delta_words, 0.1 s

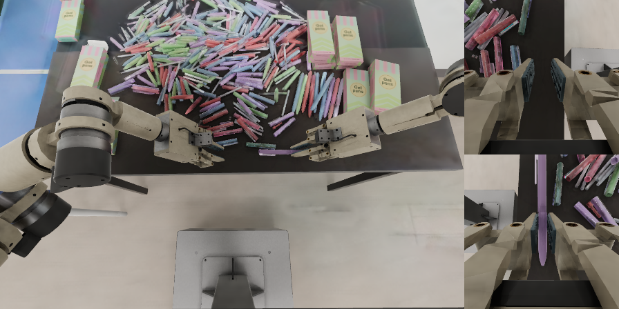R 168 543 168, -55 83 0, -1 0 100, 10. L -37 536 158, 51 86 3, 5 0 -100, 21. Base. Head 0 74. Camera 592, 0 96 28, 100 0 0

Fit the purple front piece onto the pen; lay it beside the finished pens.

R right 8 down 1 away 8 tipaway 0 close 10 L left 2 away 1 tipaway 0 close 1 B500500500 E500499
